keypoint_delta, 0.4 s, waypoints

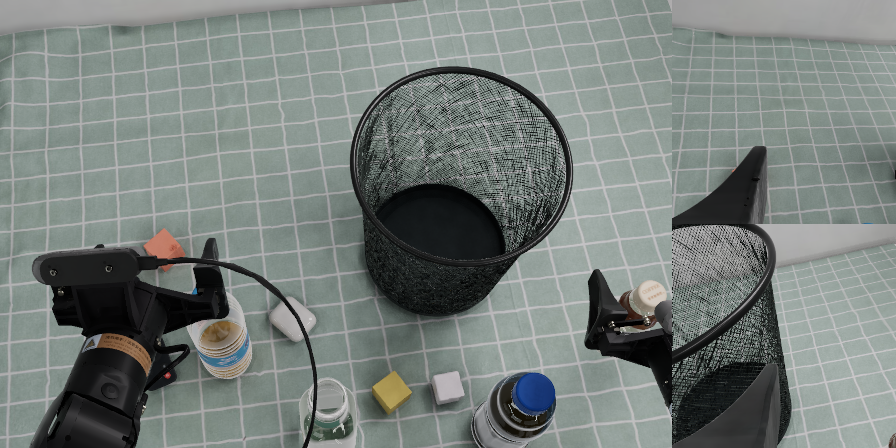R 306 787 282, -8 38 92, 99 15 2, 100. L -167 736 293, 6 51 86, 99 -13 0, 100. Camera 1055, 0 91 40, 100 0 0

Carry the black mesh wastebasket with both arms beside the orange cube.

R456473587496483502489515495 L633511596507500494510515495
